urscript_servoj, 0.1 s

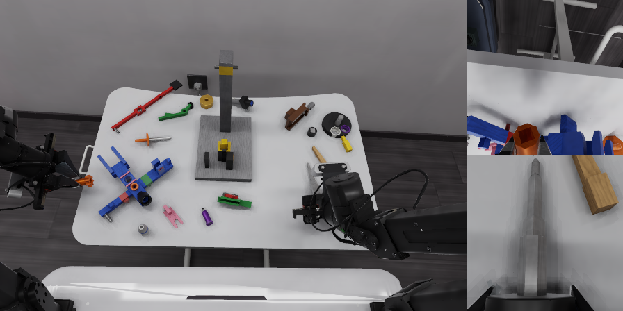R joints 25 88 13 18 11 16, 251 -223 25, 55 6 -84, 10 -100 -1, 50. L joints 23 103 54 -45 23 -75, 275 339 62, 5 -39 -92, 99 14 0, 17. Camera 0 -1 700, 48 -2 -88, 1 -100 3
servoj([0.4353, 1.5366, 0.2285, 0.3197, 0.1904, 0.2718]) # right
rq_move(110) # right
servoj([0.4010, 1.8013, 0.9483, -0.7801, 0.4084, -1.3009]) # left
rq_move(206) # left

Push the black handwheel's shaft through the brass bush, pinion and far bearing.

servoj([0.4386, 1.4650, 0.2401, 0.2331, 0.1924, 0.2750]) # right
rq_move(230) # right
rq_move(255) # left
